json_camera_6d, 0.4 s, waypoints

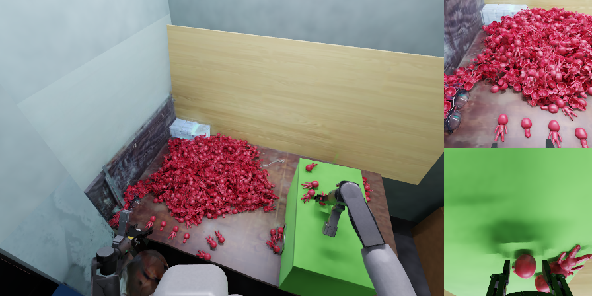R 448 236 1002, 11 30 95, -93 -30 20, 45. L -385 388 1106, 19 -13 97, 97 16 -16, 70. Camera 1235, 0 -70 -71
{"right": {"position": [0.448, 0.236, 1.002], "rotation": [-0.340, 0.908, -0.247, -0.934, -0.295, 0.200], "gripper": 0.045}, "left": {"position": [-0.385, 0.388, 1.106], "rotation": [0.134, -0.979, -0.152, 0.974, 0.159, -0.164], "gripper": 0.070}}

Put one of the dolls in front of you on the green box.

{"right": {"position": [0.447, 0.230, 0.987], "rotation": [-0.338, 0.908, -0.247, -0.935, -0.294, 0.201], "gripper": 0.046}, "left": {"position": [-0.385, 0.388, 1.106], "rotation": [0.134, -0.979, -0.152, 0.974, 0.159, -0.164], "gripper": 0.070}}
